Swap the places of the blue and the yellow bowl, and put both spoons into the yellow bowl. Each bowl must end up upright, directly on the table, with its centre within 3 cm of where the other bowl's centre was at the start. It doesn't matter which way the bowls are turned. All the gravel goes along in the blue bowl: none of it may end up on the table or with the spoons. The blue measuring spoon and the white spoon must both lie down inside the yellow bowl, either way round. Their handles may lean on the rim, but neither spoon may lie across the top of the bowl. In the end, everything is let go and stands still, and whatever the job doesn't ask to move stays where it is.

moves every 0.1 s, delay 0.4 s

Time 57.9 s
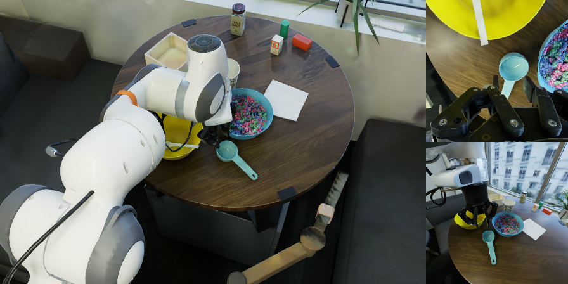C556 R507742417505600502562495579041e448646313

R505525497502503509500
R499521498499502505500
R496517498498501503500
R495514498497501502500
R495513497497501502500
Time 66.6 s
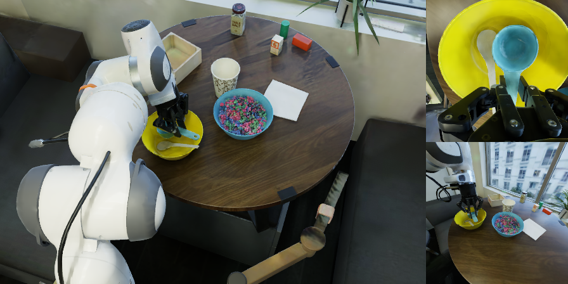C556 R475751431523596482553503585023e452649329

R501503505
R501501504
R501500503
R501498502
R501498501
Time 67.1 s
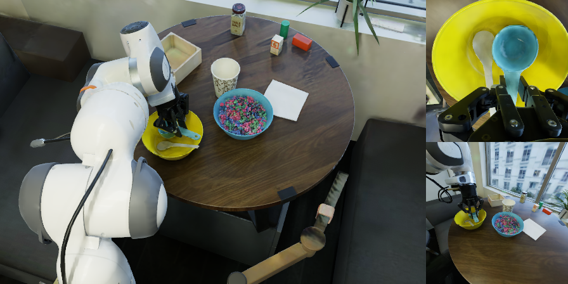C556 R476753432525595483553501585023e452650330

hold
hold
hold
hold
hold
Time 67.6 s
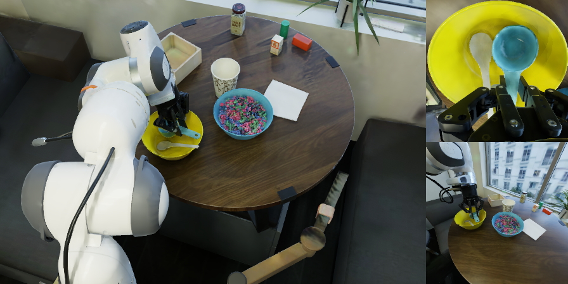C556 R476753433526595483554501584023e453650330

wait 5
R499500499500500500514
R499500499500500500511
R500500499500500500511
R500500499500500500505
hold
hold
hold
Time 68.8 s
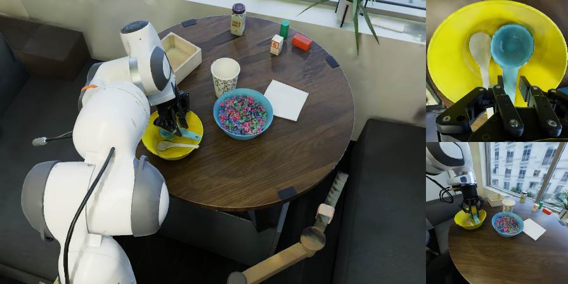C556 R476753433526595483554501584032e453650330

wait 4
R499492500
R498483500
R496472502
R494462503
R492456504
R491455503
R490458503
R490461503500498503500
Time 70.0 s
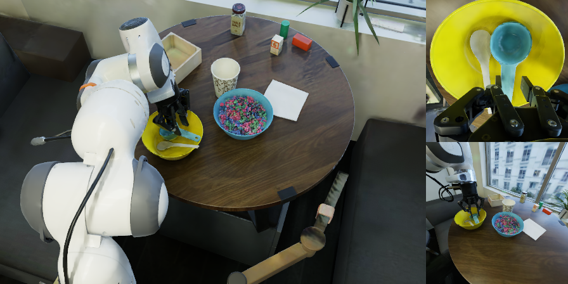C556 R476749433526595482554500584035e452650330

R491473503500498503500
R492484503500498503500
R493493502499499503500
R494498501499499503500
R494499501499499503500
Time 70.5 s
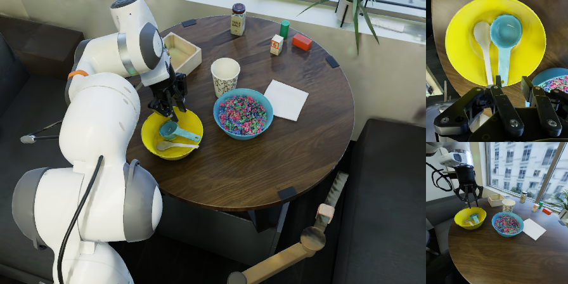C556 R475734434528595483555499584035e451649327

R495499502
R497499502
R500500502
R501501502
R501502501
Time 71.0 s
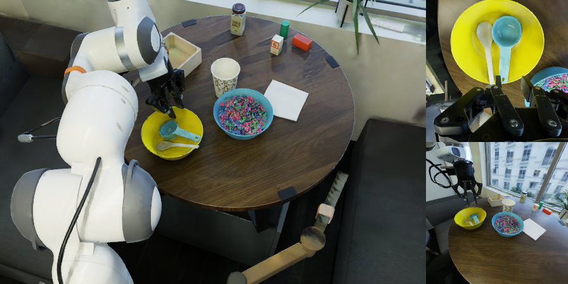C556 R473732434526595483554501584035e450649327

hold
hold
hold
hold
hold
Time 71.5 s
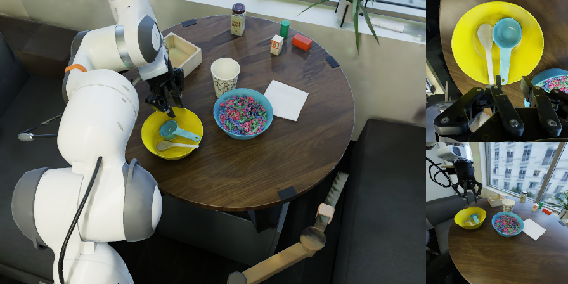C556 R473732434525595482553501584035e450649328

hold
hold
hold
hold
hold
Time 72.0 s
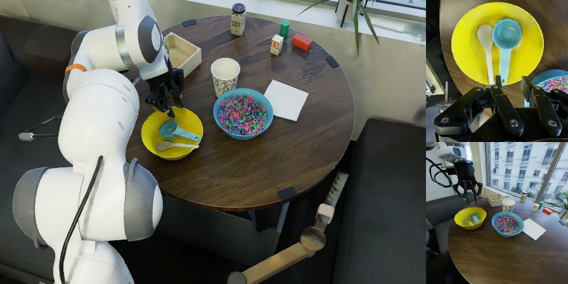C556 R473732434525595482553502585035e451649328

hold
hold
hold
hold
hold
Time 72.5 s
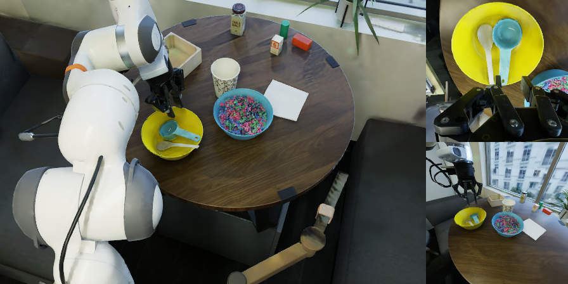C556 R473732434525595482553502585035e451649328

done
